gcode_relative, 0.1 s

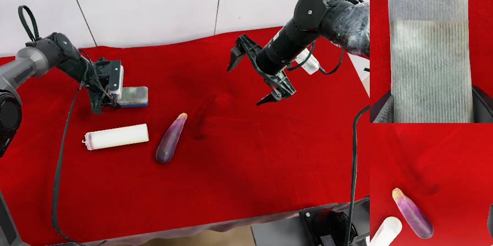R 325 -182 180, 5 34 -94, -83 -51 -23, 99. L 415 149 50, -4 -38 -92, -99 10 0, 51. Camera -4 15 715, 42 -6 -90, -15 -99 0

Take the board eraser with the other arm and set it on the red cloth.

T1 G91 G1 X0.0 Y0.0 Z0.0 A0.0 B0.0 C0.0 S99.7
T2 G91 G1 X0.7 Y1.1 Z-4.5 A0.0 B0.0 C0.0 S29.9
